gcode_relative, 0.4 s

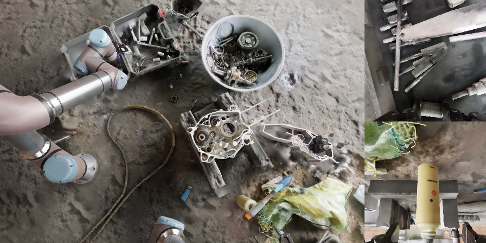R 427 -495 163, 31 85 -42, -94 34 0, 87. L 490 534 32, 0 0 -100, 61 79 0, 31. Camera 374 -68 1097, 14 15 -98, 71 -71 0

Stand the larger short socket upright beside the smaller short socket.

T1 G91 G1 X0.0 Y0.0 Z0.0 A0.0 B0.0 C0.0 S87.3
T2 G91 G1 X3.9 Y3.6 Z33.2 A0.1 B5.8 C12.9 S43.2
